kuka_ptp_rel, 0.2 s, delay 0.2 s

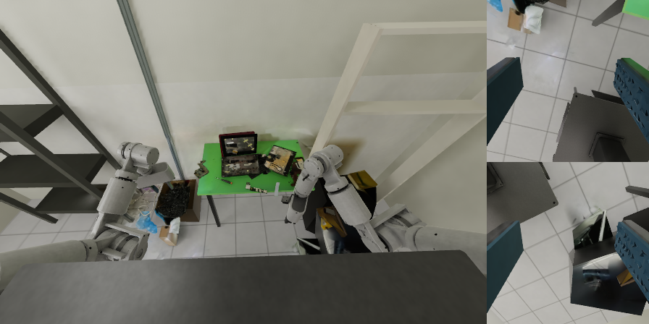R joints -62 87 62 -97 17 120 -32, 361 -206 248, 1 -1 -100, 91 -42 1, 58. L joints -117 -97 105 -88 4 106 -31, 508 386 249, 17 4 -98, 27 -96 1, 58. Torso joints 425. Base. Camera 60 0 931, 66 -1 -75, -3 -100 -1

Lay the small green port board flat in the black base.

R: GRIP(58.1)
L: GRIP(58.2)
SET_base({forward 8.7, left 4.7, turn_left 0.05})
